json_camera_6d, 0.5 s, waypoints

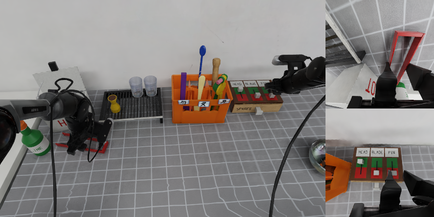R 407 -68 696, 2 11 99, 100 -2 -2, 34. L -267 115 664, -21 57 80, -22 77 -60, 43. Camera 589, -3 -66 -75
{"right": {"position": [0.407, -0.068, 0.696], "rotation": [-0.019, -0.993, 0.115, 1.000, -0.021, -0.020], "gripper": 0.034}, "left": {"position": [-0.267, 0.115, 0.664], "rotation": [0.954, 0.296, 0.036, -0.215, 0.768, -0.603], "gripper": 0.043}}

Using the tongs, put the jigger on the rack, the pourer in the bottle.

{"right": {"position": [0.407, -0.068, 0.696], "rotation": [-0.018, -0.993, 0.115, 1.000, -0.021, -0.019], "gripper": 0.034}, "left": {"position": [-0.270, 0.123, 0.663], "rotation": [0.952, 0.304, 0.032, -0.217, 0.746, -0.630], "gripper": 0.042}}
